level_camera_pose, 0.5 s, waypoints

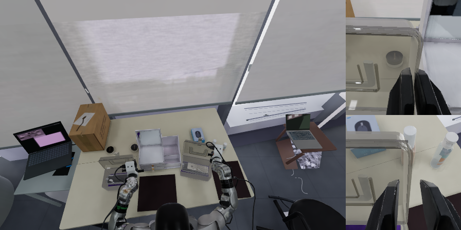R 267 922 472, 16 59 79, 98 0 -20, 21. L -244 915 414, -12 25 96, 99 -2 13, 3. Camera 1071, 0 76 65, 100 0 0
R567731368516559579598500480021 L439729353488525596599498513003

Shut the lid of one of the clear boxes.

R567731369516559579598500480011 L439731346487499599599499513022
